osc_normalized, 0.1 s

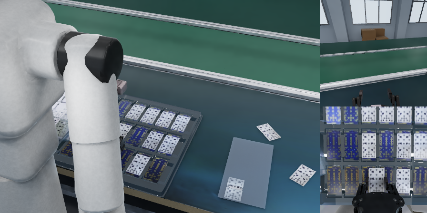R 232 -121 48, 35 -1 -94, -1 -100 1, 43. L 565 237 174, 95 -13 -30, -13 -99 1, 71. Camera -499 -550 830, 74 28 -60, 36 -93 0

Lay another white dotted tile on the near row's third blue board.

[-0.004, 0.012, -0.022, -0.005, -0.001, -0.003, -0.10, 0.000, 0.000, 0.000, 0.000, 0.000, 0.000, -1.00]
